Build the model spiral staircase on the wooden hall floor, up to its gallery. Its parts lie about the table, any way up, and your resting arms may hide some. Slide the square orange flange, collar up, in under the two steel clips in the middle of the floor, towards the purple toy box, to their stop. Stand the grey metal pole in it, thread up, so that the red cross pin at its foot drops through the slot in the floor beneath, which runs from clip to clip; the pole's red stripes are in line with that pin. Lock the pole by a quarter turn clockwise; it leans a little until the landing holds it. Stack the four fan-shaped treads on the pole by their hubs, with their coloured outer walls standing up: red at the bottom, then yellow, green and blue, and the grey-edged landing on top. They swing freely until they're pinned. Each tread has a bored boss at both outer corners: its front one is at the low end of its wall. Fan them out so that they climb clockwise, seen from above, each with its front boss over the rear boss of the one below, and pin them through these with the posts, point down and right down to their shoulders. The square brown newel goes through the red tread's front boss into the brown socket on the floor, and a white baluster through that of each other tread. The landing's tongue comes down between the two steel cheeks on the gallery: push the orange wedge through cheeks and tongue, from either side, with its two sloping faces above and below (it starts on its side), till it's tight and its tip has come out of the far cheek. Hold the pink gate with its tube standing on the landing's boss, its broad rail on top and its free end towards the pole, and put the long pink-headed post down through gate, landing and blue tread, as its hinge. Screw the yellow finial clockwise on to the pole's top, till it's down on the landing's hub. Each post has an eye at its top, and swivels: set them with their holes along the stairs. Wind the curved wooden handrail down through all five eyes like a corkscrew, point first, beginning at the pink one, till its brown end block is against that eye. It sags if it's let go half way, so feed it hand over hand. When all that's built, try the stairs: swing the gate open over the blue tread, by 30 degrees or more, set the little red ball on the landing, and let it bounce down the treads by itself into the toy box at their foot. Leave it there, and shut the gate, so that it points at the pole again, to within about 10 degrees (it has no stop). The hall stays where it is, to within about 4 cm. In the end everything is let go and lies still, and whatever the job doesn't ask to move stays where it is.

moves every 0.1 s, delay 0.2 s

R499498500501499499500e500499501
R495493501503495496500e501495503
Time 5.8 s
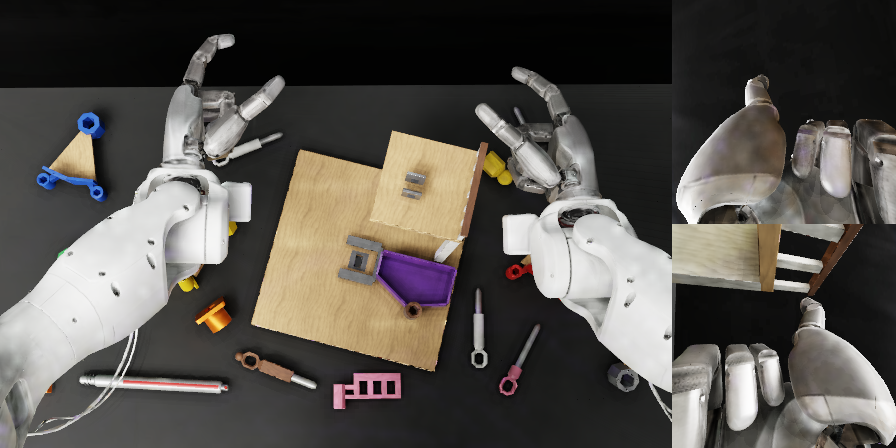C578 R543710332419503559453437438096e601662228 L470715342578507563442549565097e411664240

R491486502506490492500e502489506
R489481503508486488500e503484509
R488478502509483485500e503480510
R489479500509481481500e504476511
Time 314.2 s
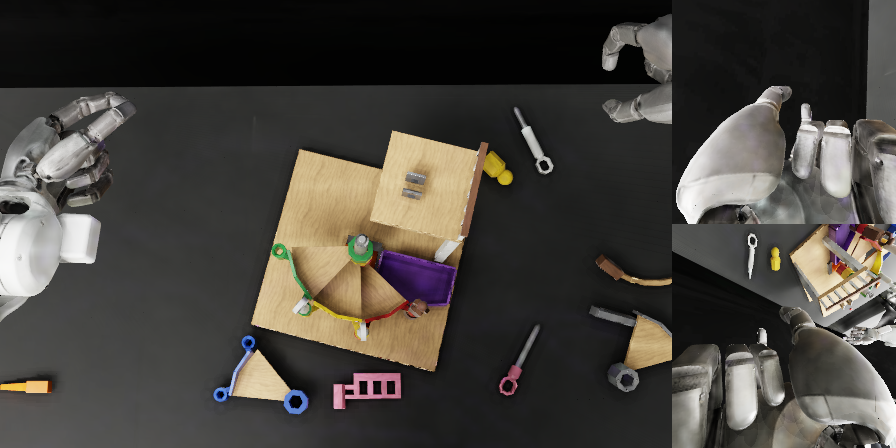C578 R571694331474596502490500400037e610629232 L436696325585514550458576550028e385632223

L507491503512517518500e503495506
L505494501510517518500e503495505
L504496500509516519500e503495505
L502499500509515519500e503495505
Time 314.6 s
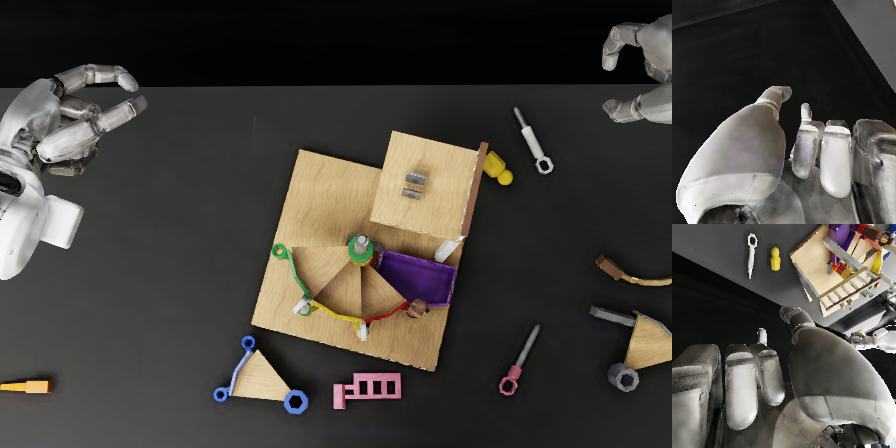C578 R571694331474596502490500400037e610629232 L439692327590532531456552573028e386630225

L499501500508515518500e504495505
L497502500507514518500e503495505
L494503501506512519500e503495504
L492504501505512518500e503495504
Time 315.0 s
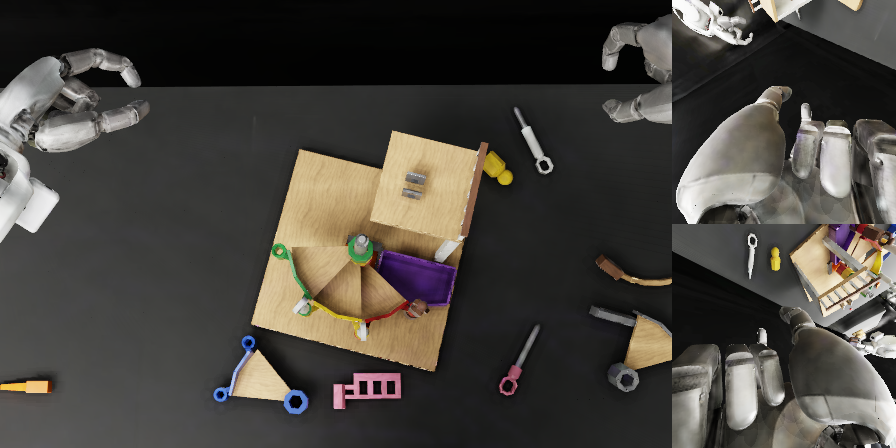C578 R571694331474596502490500400037e610629232 L439692327583554516463530588028e387628227

L490504501504511518500e503495504
L489504501504510517500e503495503
L487504502504509516500e503496503
L487504502503508516500e502496503
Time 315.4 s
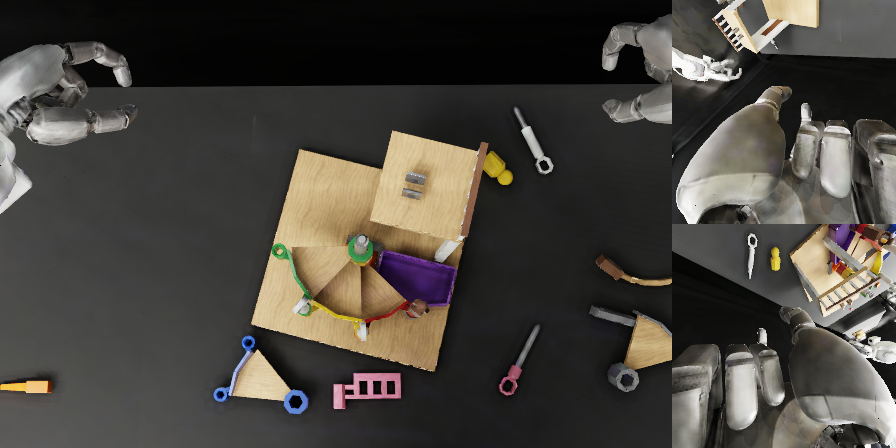C578 R571694331474596502490500400037e610629232 L434694328565576508474512596028e389626229

L486503502502507515500e502496503
L485502503502506514500e502496503
L486502503502506513500e502496502
L487501502501505512500e502497502
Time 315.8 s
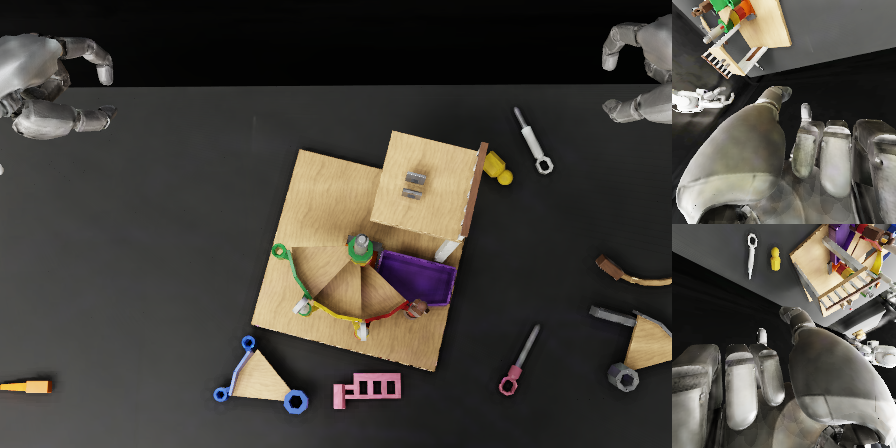C578 R571694331474596502490500400037e610629232 L428695329549587505481504598028e389624230

L488501502501504511500e501497501
L488500503501503509500e501498501
L490500502501503507500e501498501
L493500501501502506500e501498501
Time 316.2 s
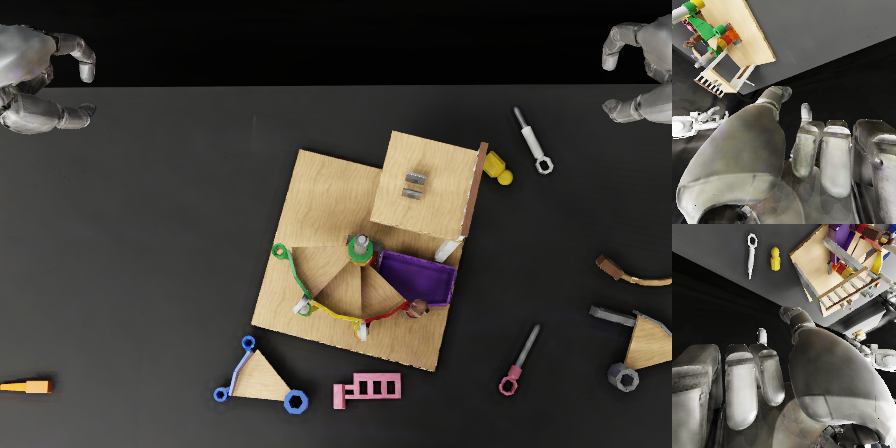C578 R571694331474596502490500400037e610629232 L423695330534594504488500599028e390623231

L495500501500501504500e501498501
L497500501e501499501
Le500500500
hold
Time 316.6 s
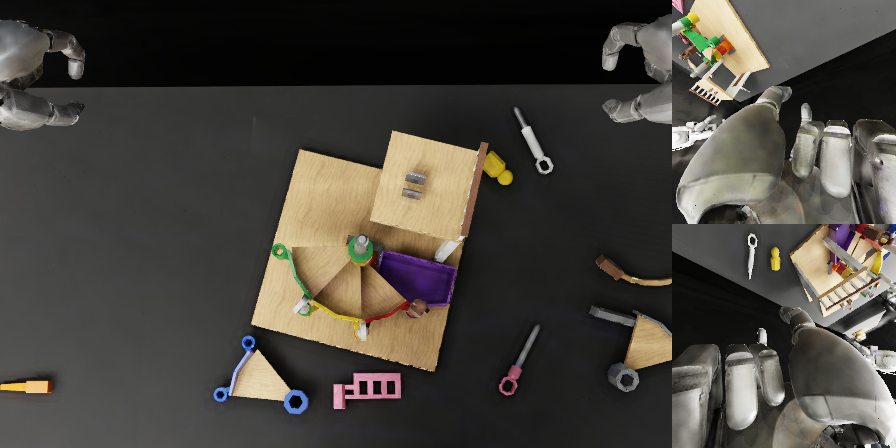C578 R571694331474596502490500400037e609629232 L421695330529596504490499599028e391622231

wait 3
R481497499499496499500e496499505
R433488493497488497500e484496517
R385476480495480494500e470492529
R365469462496474490500e459488535
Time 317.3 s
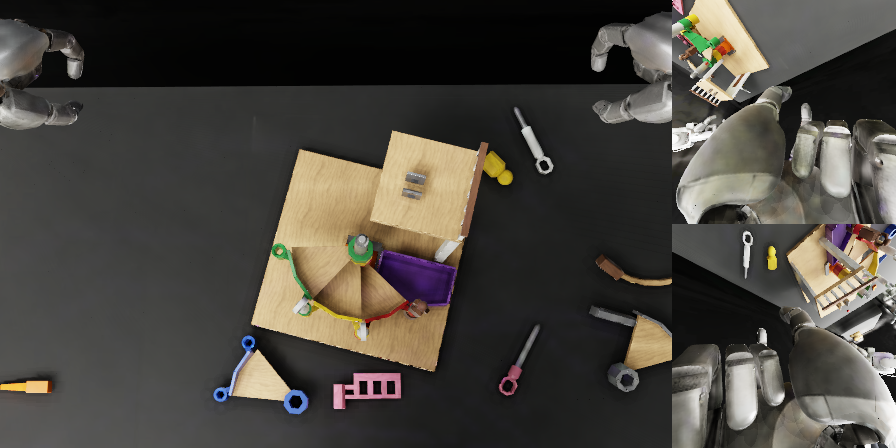C578 R558692329476597497498497400037e605628236 L421695330529596504490499599028e391622231

R374468447499472486500e455487532
R403472446502475486500e459488525
R444483463502484491500e473492514
R480494486501494497500e490497505
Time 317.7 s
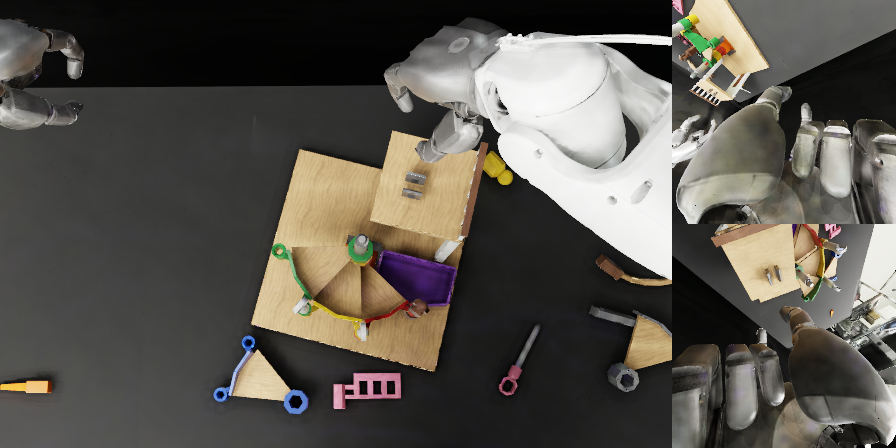C578 R503679308499599489537490408037e591624248 L421695330529596504490499599028e391622231

R497499498
hold
hold
hold
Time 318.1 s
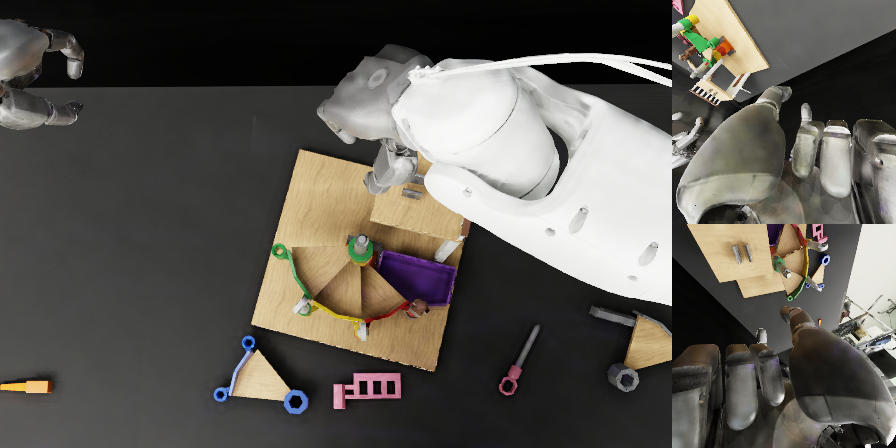C578 R501678306501599490540490409037e585625251 L421695330529596504490499599028e391622231

R489514490501496498500e494506503
R461546460503486495500e480523509
R431572421504475496500e465542513
R418571392504470502500e458552509
R425548388503472508500e461549502
R451522420501482508500e473533499
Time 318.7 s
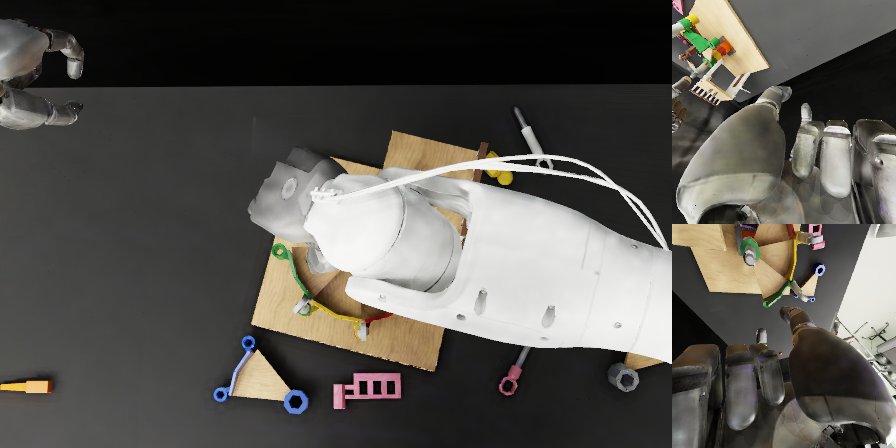C578 R475703275506600498567495426037e576635254 L421695330529596504490499599028e391622231

R482506469500493503500e489513499
R497501495
hold
hold
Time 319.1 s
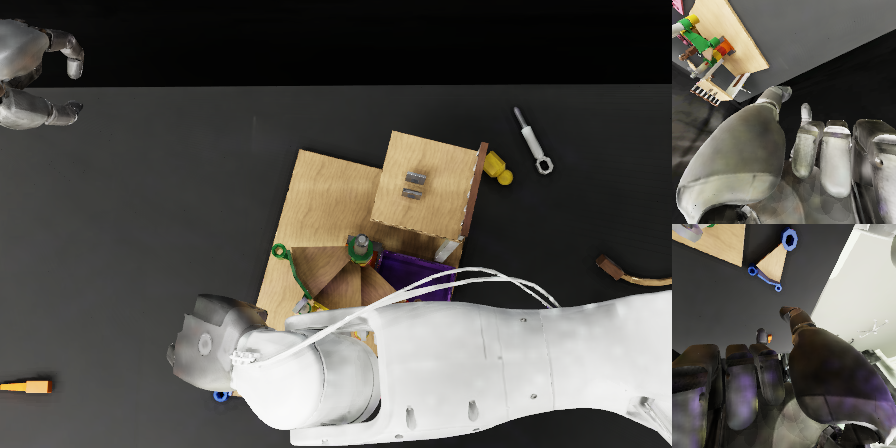C578 R463708255499600500579500438037e567648253 L421695330529596504490499599028e391622231

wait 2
R499508502500501501500e500507498
R497529506e498523493
R497552505e495538487
R500565498e494544481
R503562491e495539480
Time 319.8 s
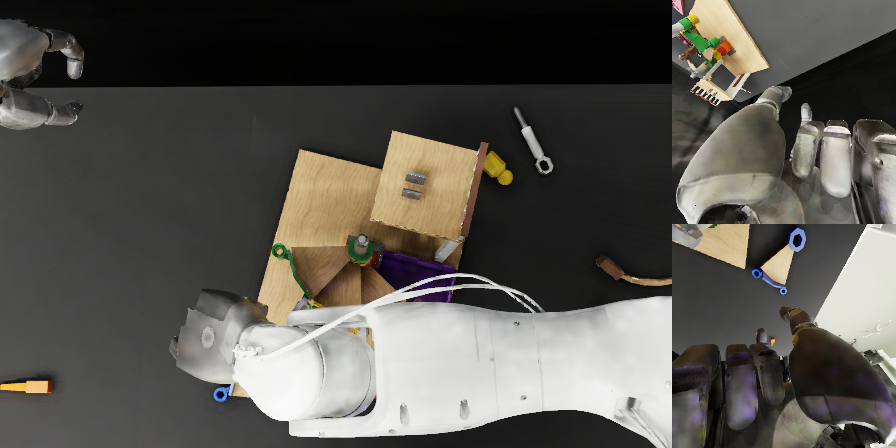C578 R462724258499600501578502437037e566656250 L421695330529596504490499599028e391622231

R503541490499499499500e496525486
R501515495e498510494
R499502499
hold
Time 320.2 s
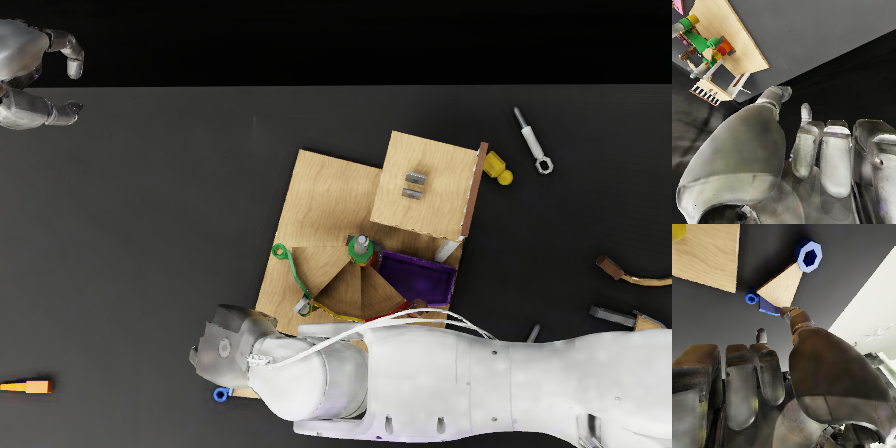C578 R463739255499600500578500438037e564666245 L421695330529596504490499599028e391622231

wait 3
R501504500500501500492
R501507500501501500492
R501506500
R500504500
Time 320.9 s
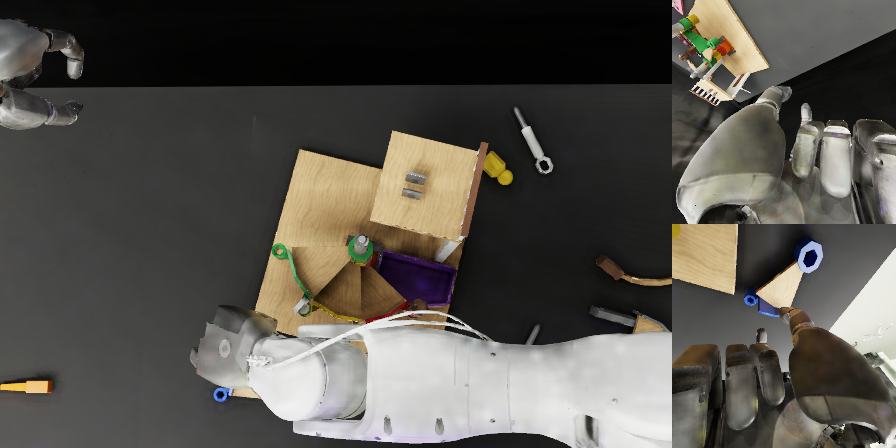C578 R463740255499600500578501437031e564667245 L421695330529596504490499599028e391622231

R500504500
R500505500500501500500
R500505500
R500504500
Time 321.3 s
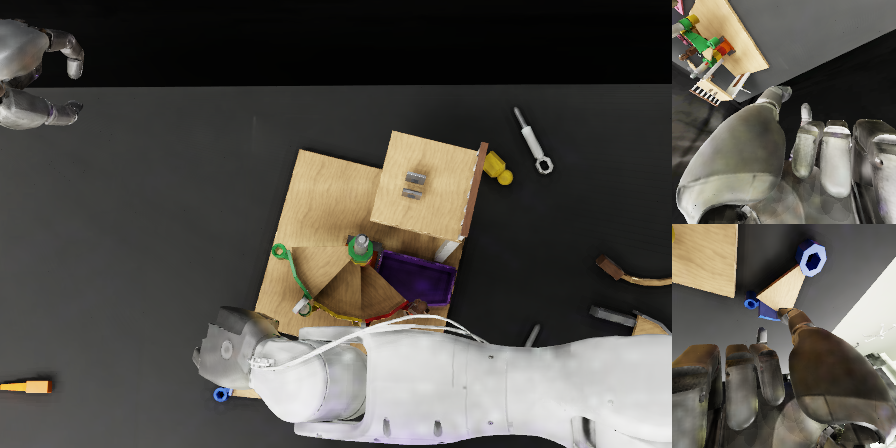C578 R463742255500600501578501437031e564668244 L421695330529596504490499599028e391622231

R500504500
R500504500
R500503499
R500503499
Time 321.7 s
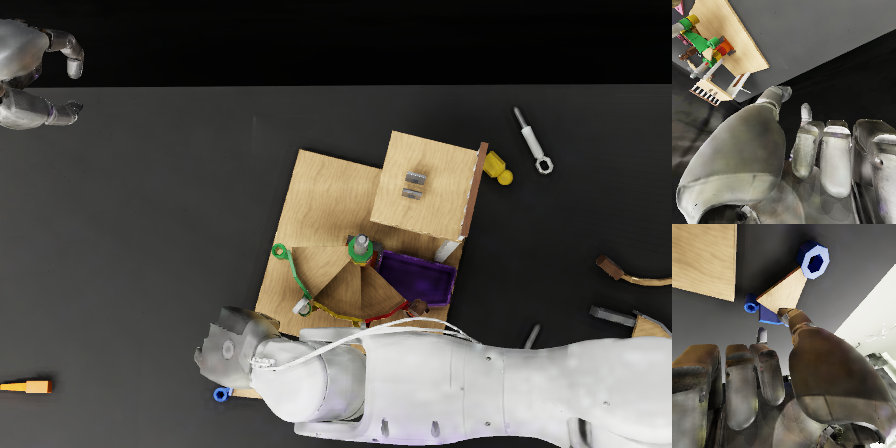C578 R463744256500600501577501437031e563669244 L421695330529596504490499599028e391622231

R500504500
R500503500
R500502500
R500503500
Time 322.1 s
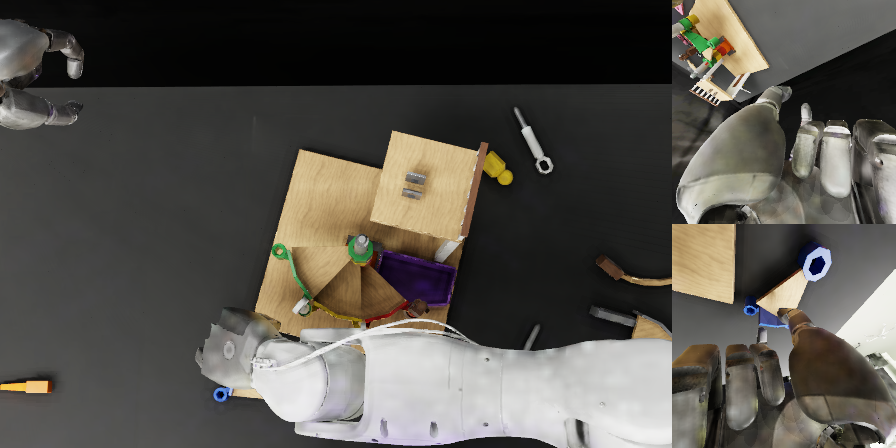C578 R463745256500600501577501437031e563669243 L421695330529596504490499599028e391622231

R500504499
R500504499
R500503500
R499501500500500500470
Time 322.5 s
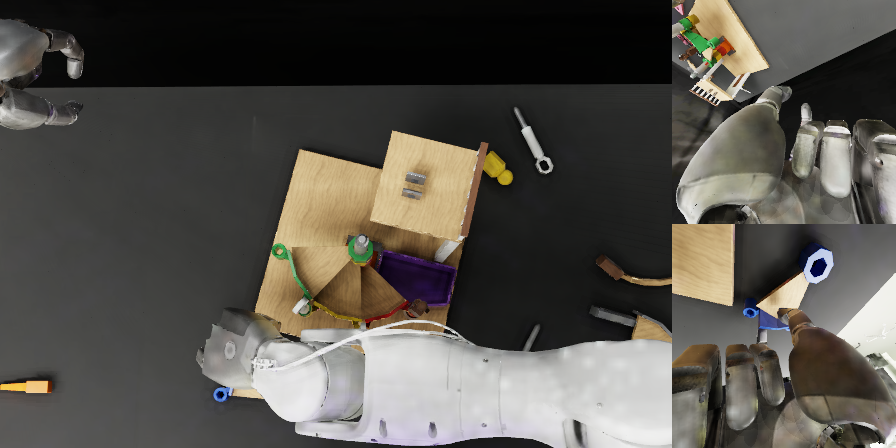C578 R464746255500600501577501436031e563670243 L421695330529596504490499599028e391622231

R499500499500500500470
hold
hold
hold
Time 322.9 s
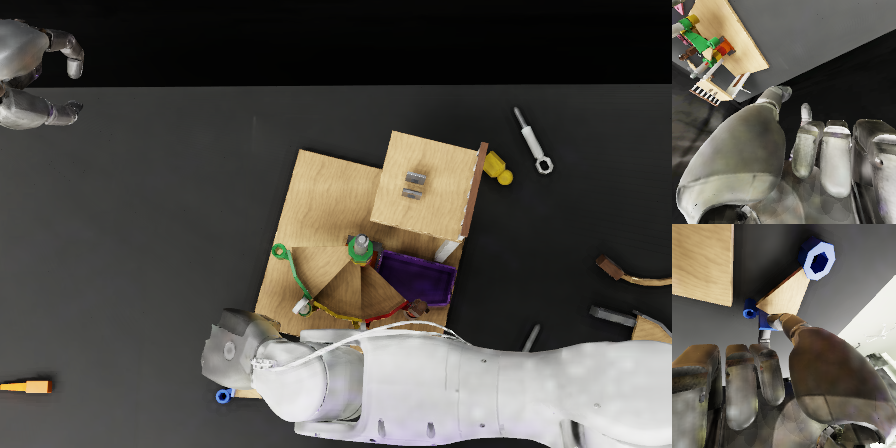C578 R463747255500600501577501437002e562670243 L421695330529596504490499599028e391622231

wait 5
R500497500
R500494500
R500483501
R501474501
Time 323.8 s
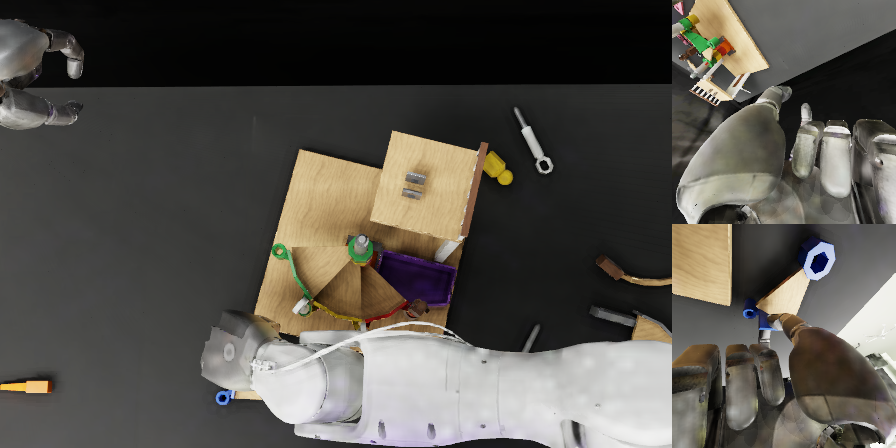C578 R463744255500600501577501437002e563669244 L421695330529596504490499599028e391622231

R501468502
R500463502
R500471502
R501480501
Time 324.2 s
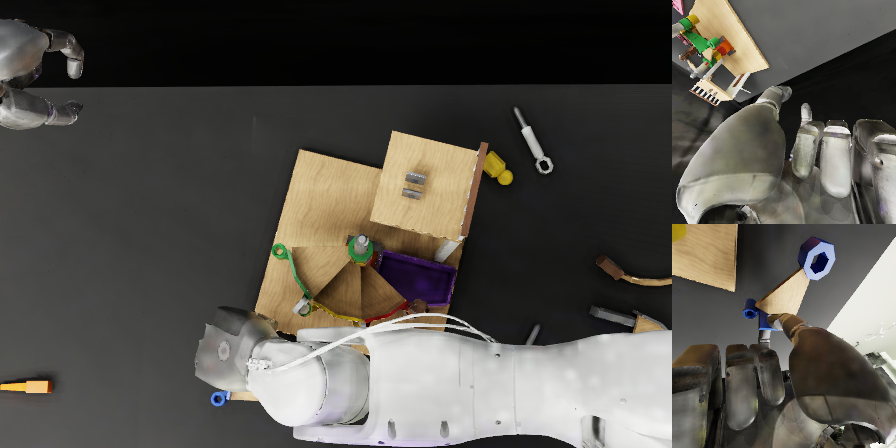C578 R463732255500600501577501437002e566666245 L421695330529596504490499599028e391622231

R501490500
R500498501
hold
hold
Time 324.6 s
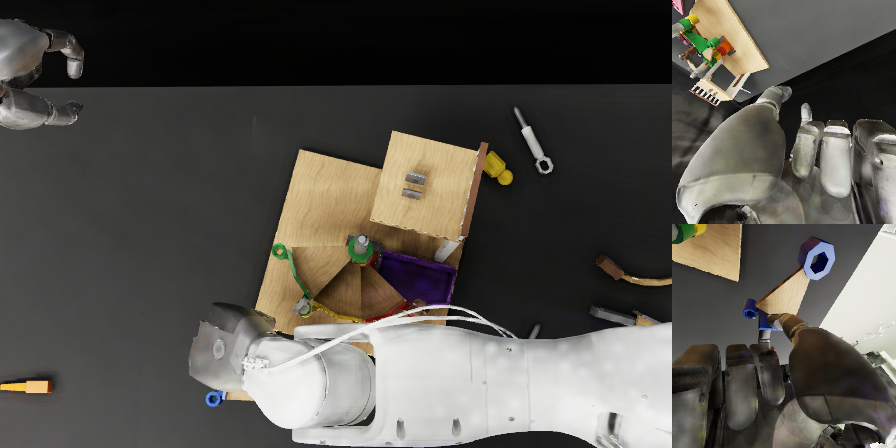C578 R463727255500600501577501437002e567662247 L421695330529596504490499599028e391622231

hold
R502491506e502494503
R507466519499501499500e508478510
R512436530e513458517
R515416529500498499500e517445517
R516411519501496499500e517443512
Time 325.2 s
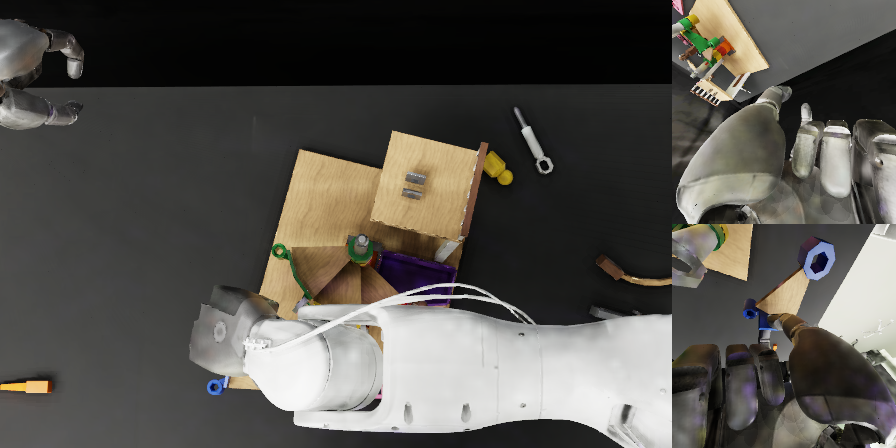C578 R466712262501600499577499436002e570653250 L421695330529596504490499599028e391622231

R514423508502496499500e515450506
R509451502501497499500e509467502
R504482500e504488500
R501497500
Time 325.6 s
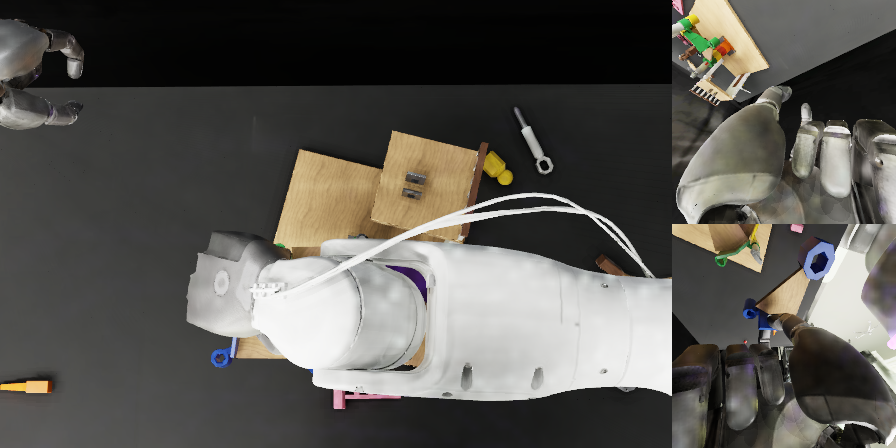C578 R472681266502600500580498440002e575635254 L421695330529596504490499599028e391622231

hold
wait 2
R500501505500500501500e501502500
R499504518500501502500e500504500
R499509534500501504500e499507500
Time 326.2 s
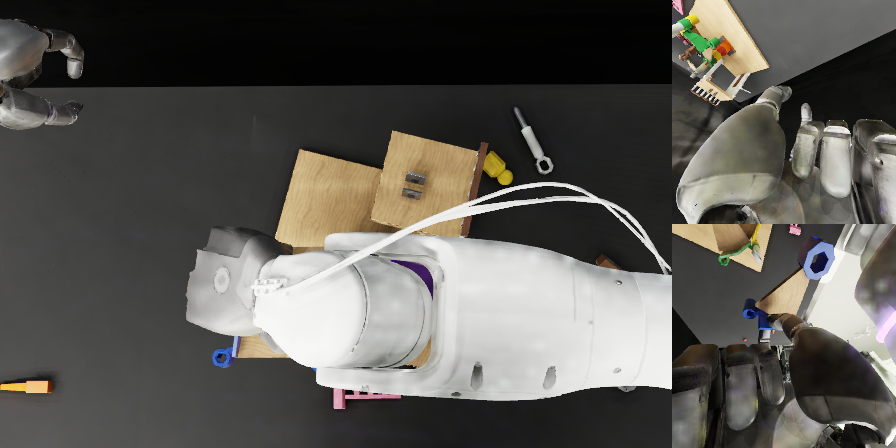C578 R472680267502600500580499441002e576634254 L421695330529596504490499599028e391622231

R503514545500500504500e498509499
R510520549501499502500e498511499
R516523547e498511499
R520524541501498499500e498510499
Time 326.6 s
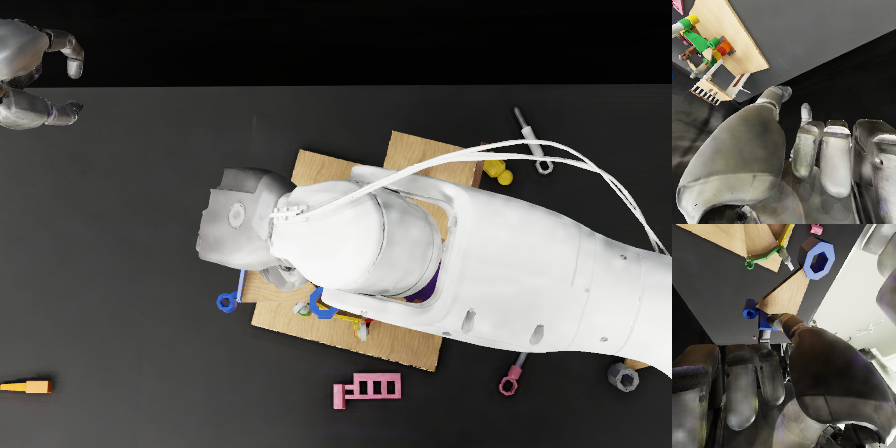C578 R475687289497600501580503440002e575637254 L421695330529596504490499599028e391622231

R520521531501498498500e498508499
R514513517e499505499
R505505505e499502500
hold
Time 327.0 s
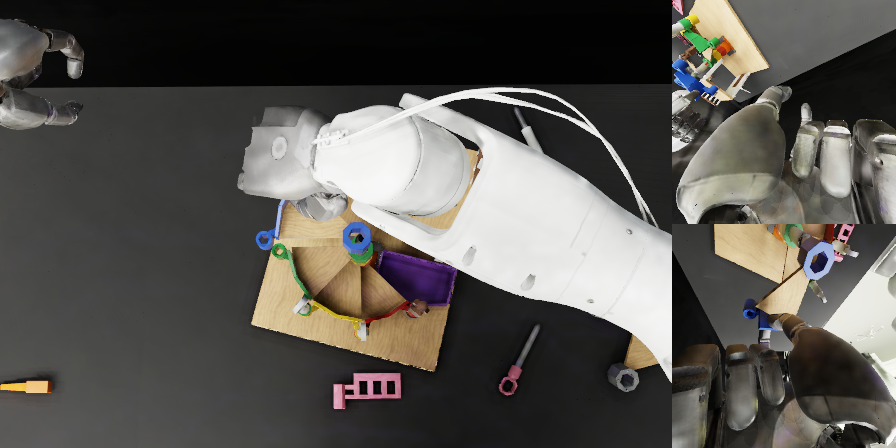C578 R482694299499600502581502442002e575640253 L421695330529596504490499599028e391622231

hold
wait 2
R501501501
R502502501501500500500
R502503500502500501500
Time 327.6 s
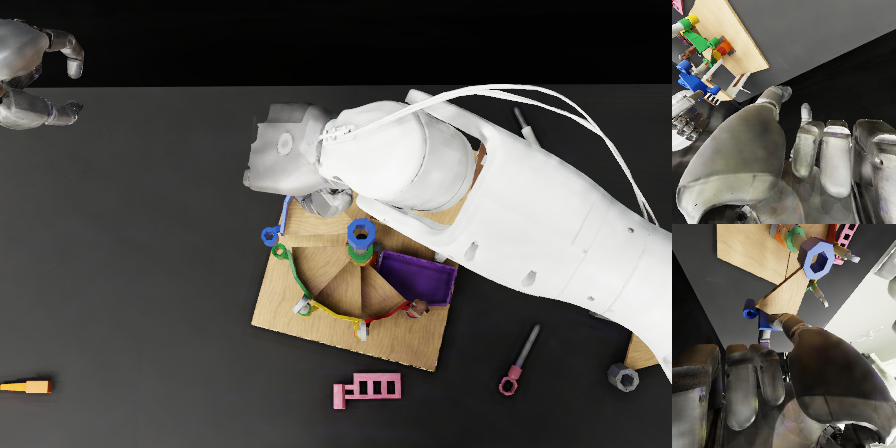C578 R482695300498600502581502442002e576641253 L421695330529596504490499599028e391622231

R502504500
R502504500501501501500
R501502500
R501503500501500501500
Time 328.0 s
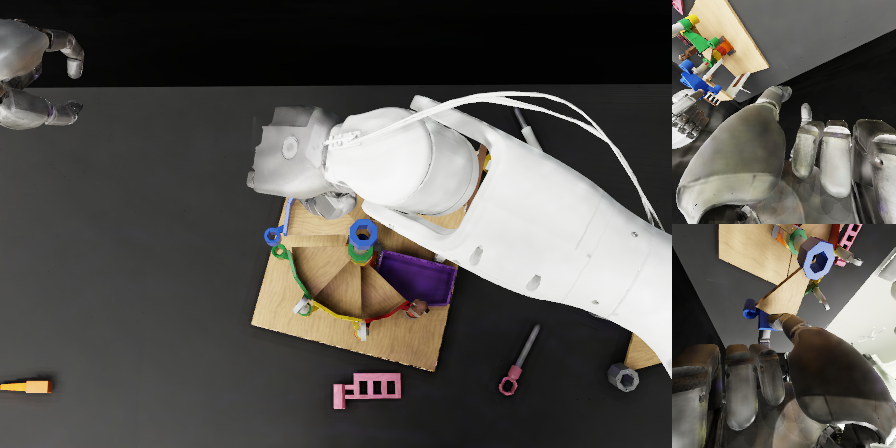C578 R483696300497600504581505442002e577642253 L421695330529596504490499599028e391622231

R500503501
R500503501501500501500
R500504500
R501505500500500501500e502497500
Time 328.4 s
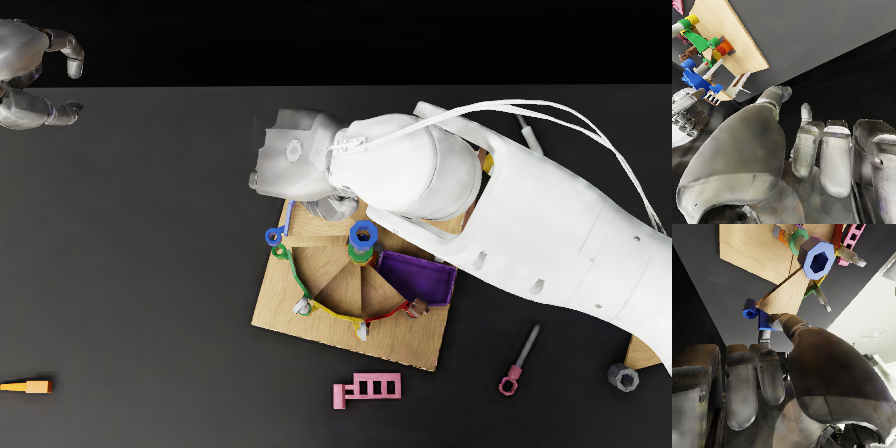C578 R483697300495600505581507442002e577642252 L421695330529596504490499599028e391622231

R501504500500500502500e502497500
R501503501
R500504501501500501500
R500504500
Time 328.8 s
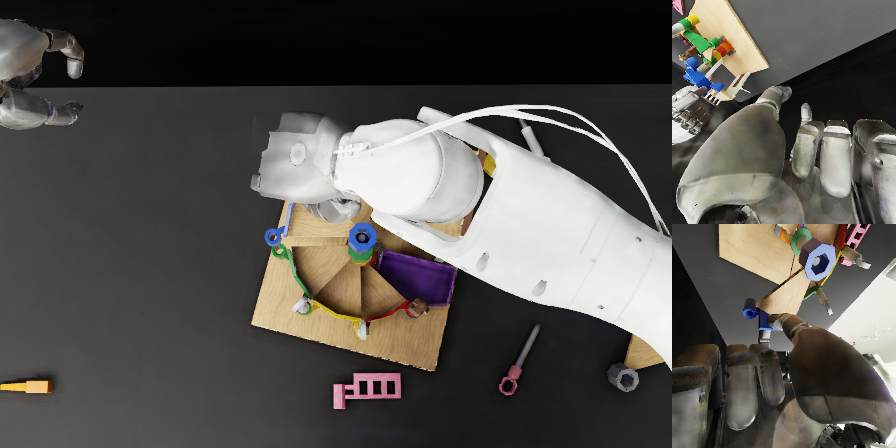C578 R483699300493600506581509442002e578642252 L421695330529596504490499599028e391622231

R500503500501501501500
R500503501
R501504501501500501500
R500504501
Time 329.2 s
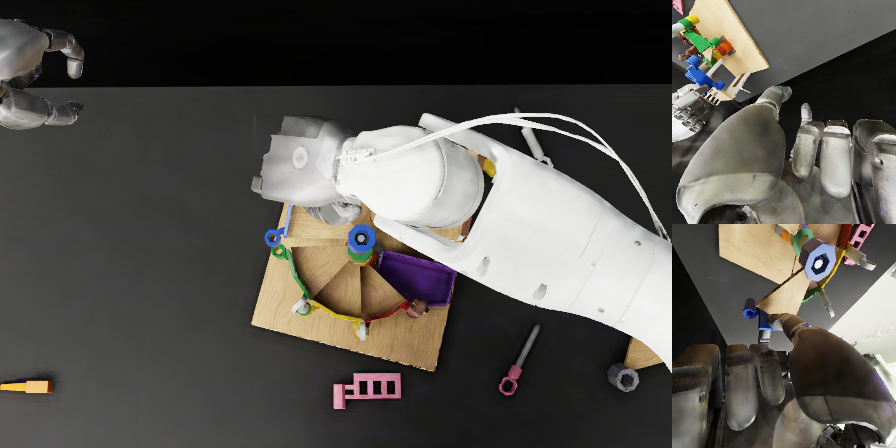C578 R483701300492599507580511442002e579643252 L421695330529596504490499599028e391622231

R500504500501500501500
R500503500
R501502501
hold
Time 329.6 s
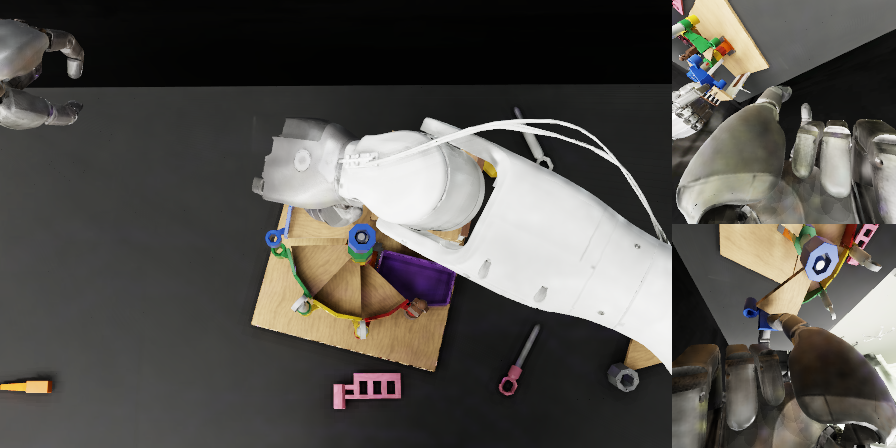C578 R483702300490599508580513442002e579644251 L421695330529596504490499599028e391622231

hold
hold
R500504500
R500508500
R500510499
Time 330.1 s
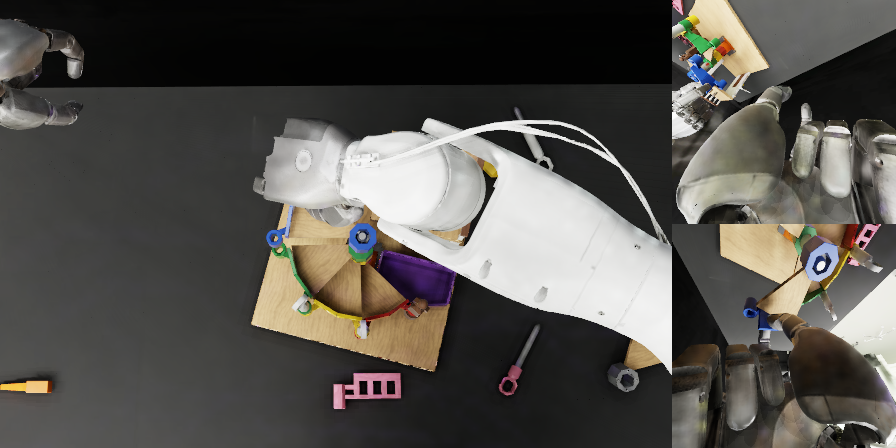C578 R483703300490599508580513442002e579645251 L421695330529596504490499599028e391622231

R500509500500500501500
R500508500
R500508500
R500507500
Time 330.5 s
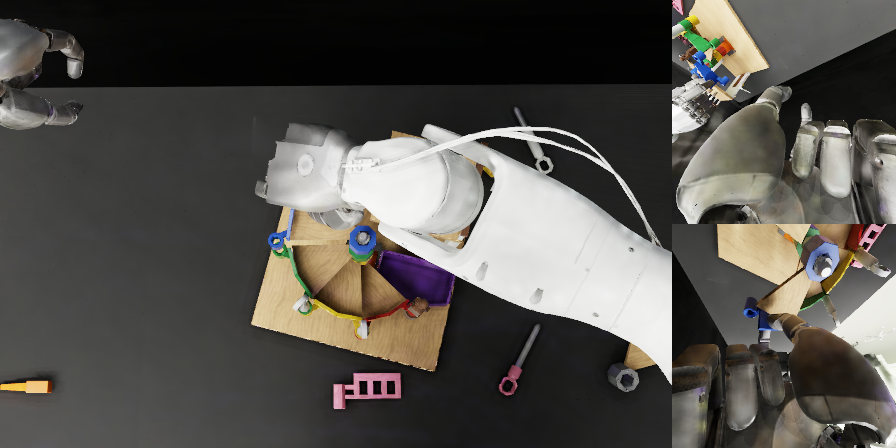C578 R483706300490599508580513442002e579646251 L421695330529596504490499599028e391622231

R500506500
R500505500
R500503500
R500503500
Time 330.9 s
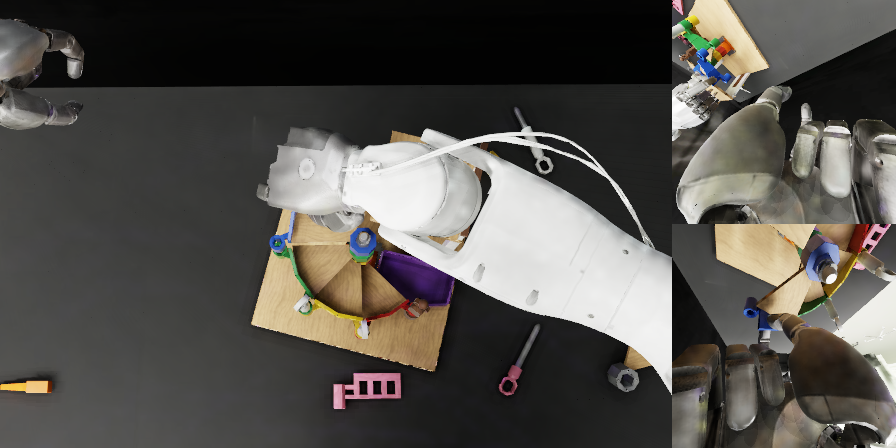C578 R483709300490599508580513442002e578647251 L421695330529596504490499599028e391622231

R500504500
R500505500
R500504500499500499500
R500503500
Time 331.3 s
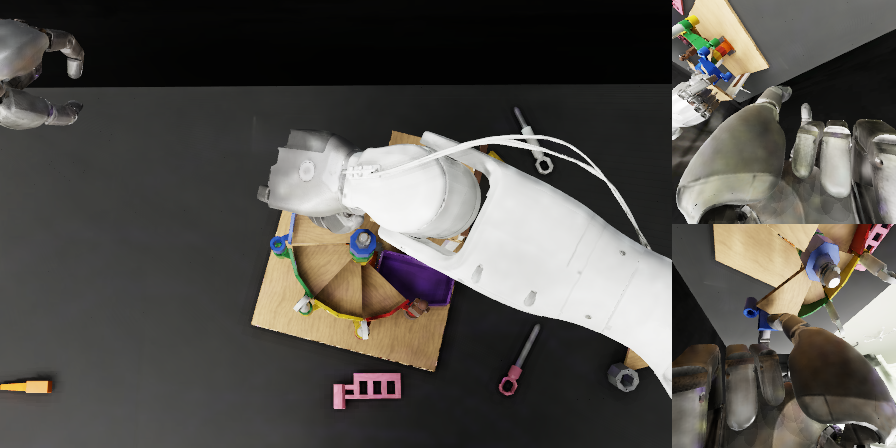C578 R483711300490599508580513442002e578648251 L421695330529596504490499599028e391622231

R499503500
R500504500
R500504499499500499500
R500504500
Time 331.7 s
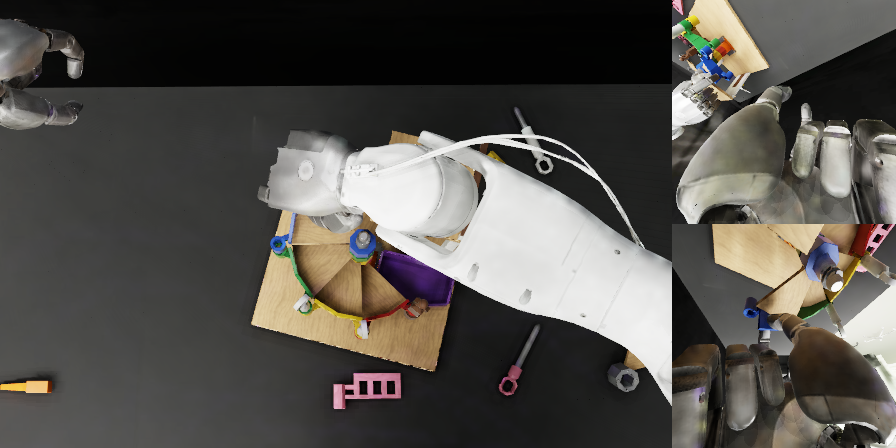C578 R483712300490599507580512442002e577648251 L421695330529596504490499599028e391622231

R499503500
R500503499
R500504499
R500503500
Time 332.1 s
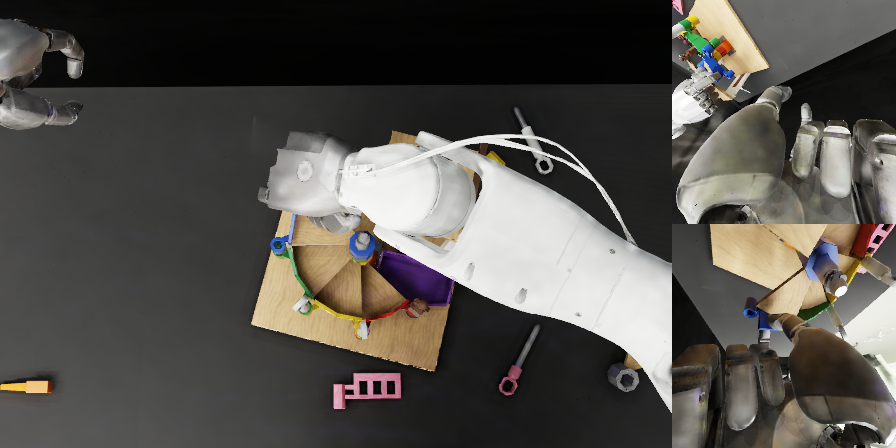C578 R483713300491599507580511442002e576649251 L421695330529596504490499599028e391622231

hold
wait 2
R500500500500500499514
R500499500500500499507
R500498500500500500512
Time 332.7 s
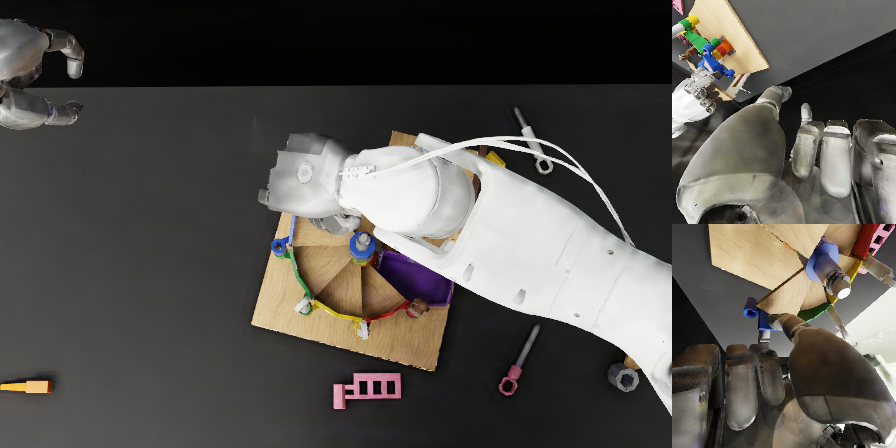C578 R483714300492599507581510442004e576649251 L421695330529596504490499599028e391622231

R500497500500501500512
R500497500500501500508
R500498500
R501489500
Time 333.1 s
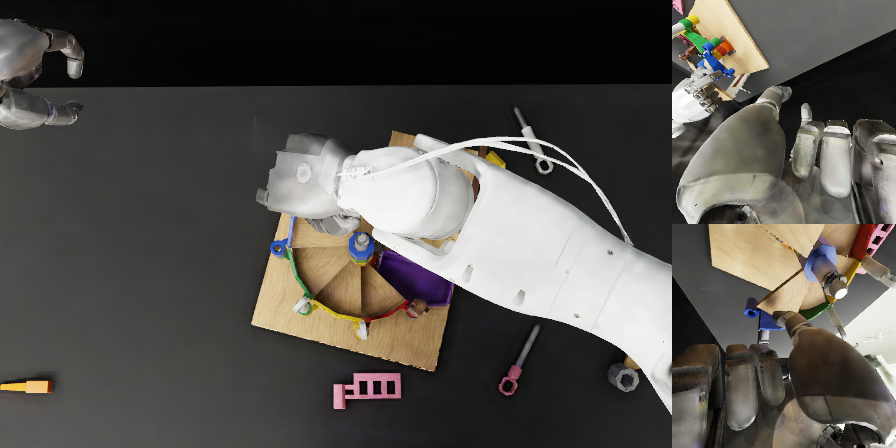C578 R483714300492599507580510441017e576648251 L421695330529596504490499599028e391622231

R502480499
R503468499
R503460499
R502466500
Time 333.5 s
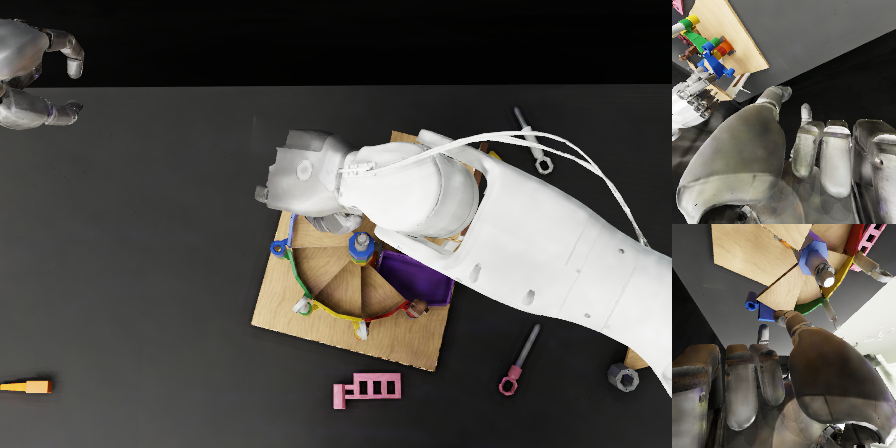C578 R484706299492599507580510441018e578646251 L421695330529596504490499599028e391622231

R502474500
R501487500
R500497500
hold
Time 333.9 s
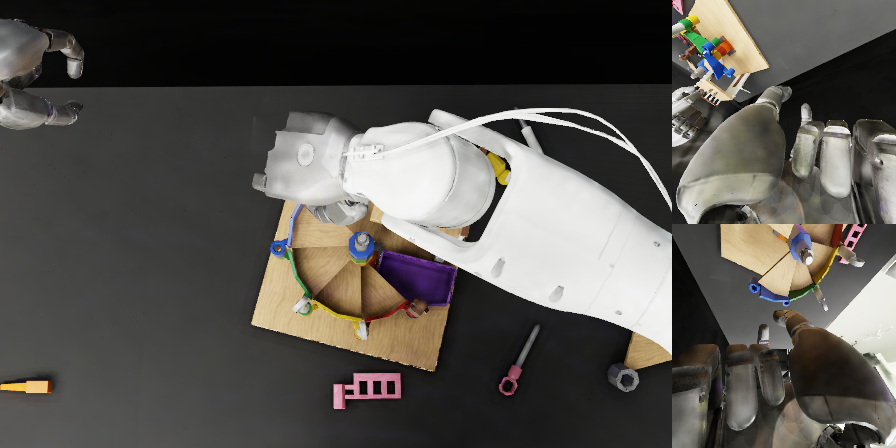C578 R484694299492599507580511441018e581641251 L421695330529596504490499599028e391622231

hold
R500496501499501502500e502502499
R500486505499505508500e509510494
R505475511500511515500e518518487
R515468518500516519500e525523481
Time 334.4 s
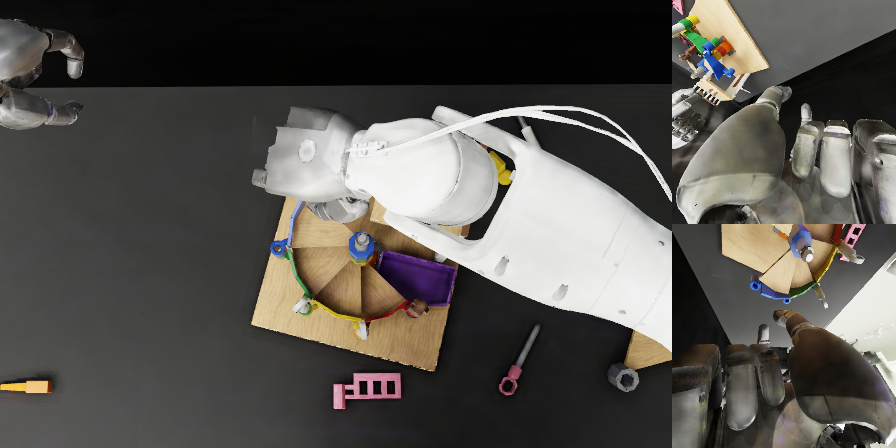C578 R484691300487599507577515438018e584643249 L421695330529596504490499599028e391622231

R527464524500519520500e527524477
R537465526501520518500e526523474
R542469525502519515500e524519475
R539476519502515511500e519513479
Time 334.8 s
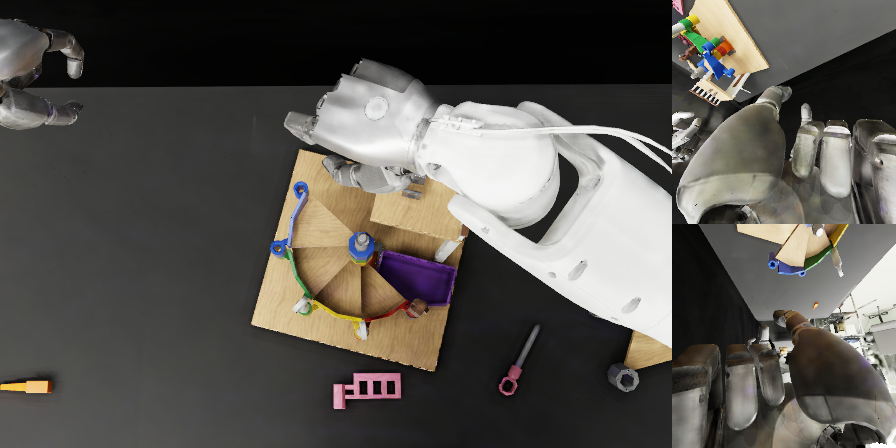C578 R497673311460590518547537420018e594652240 L421695330529596504490499599028e391622231

R526486511502509506500e511507487
R510496503501503502500e504502495
hold
hold
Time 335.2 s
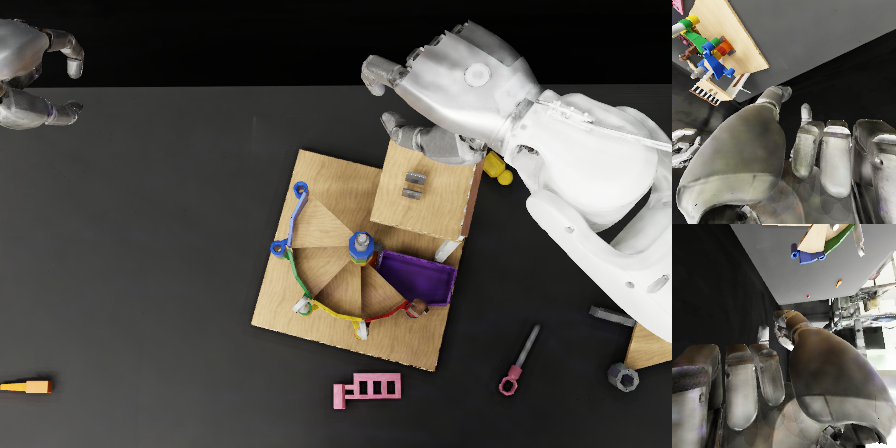C578 R506668315455586524534542416018e599656235 L421695330529596504490499599028e391622231

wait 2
R500500505500502501500e498503500
R503501518500508505500e492512499
R510505532501517511500e486524496
R521514542500525515500e480535490
